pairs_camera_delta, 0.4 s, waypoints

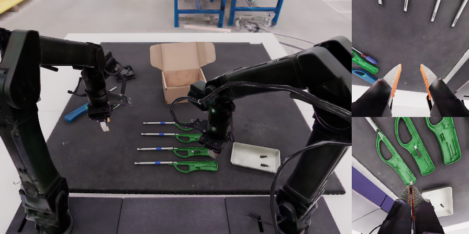R 117 109 692, 2 74 67, 57 -56 60, 5. L -230 17 747, 0 73 68, 18 67 -72, 40. Camera 623, -1 -73 -69

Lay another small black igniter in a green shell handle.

R: position x=-33 y=+11 z=+7 rotation rx=+0.1 ry=-18.3 rz=-16.6 grip=-5 | L: position x=+0 y=+0 z=+0 rotation rx=+0.1 ry=+0.0 rz=+0.0 grip=+1
